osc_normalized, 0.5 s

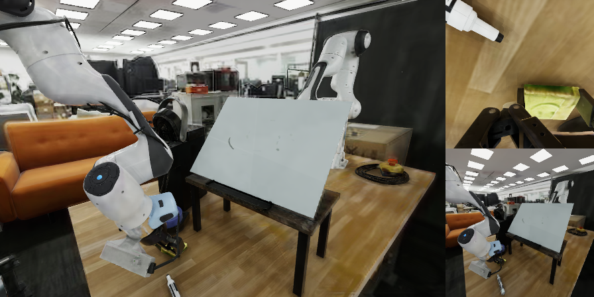R 508 -31 14, 46 11 -88, -23 97 0, 60. Camera 196 -484 481, 75 60 -29, 62 -79 -2

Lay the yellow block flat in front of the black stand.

[-0.003, -0.003, -0.004, 0.000, -0.003, 0.009, -0.99]
